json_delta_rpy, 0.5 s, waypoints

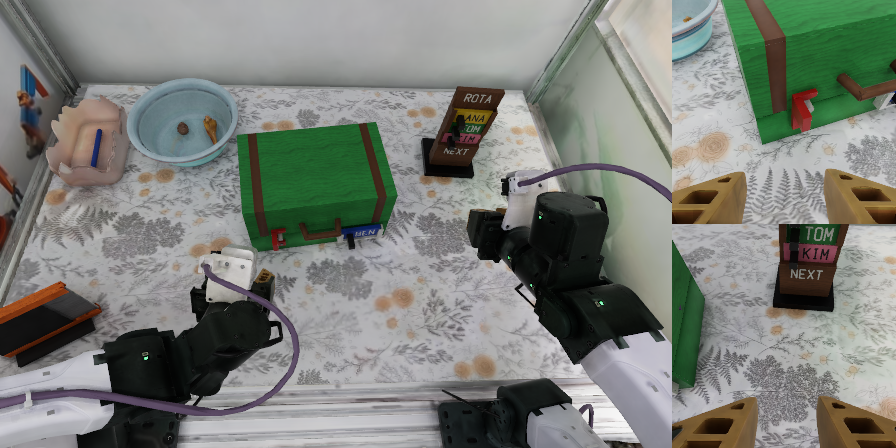R 291 -282 183, 82 2 -57, 2 -100 0, 29. L 219 98 134, 86 -17 -48, -20 -98 0, 39. Camera -5 1 702, 48 -7 -88, -4 -100 6

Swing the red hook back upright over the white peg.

{"done": true}
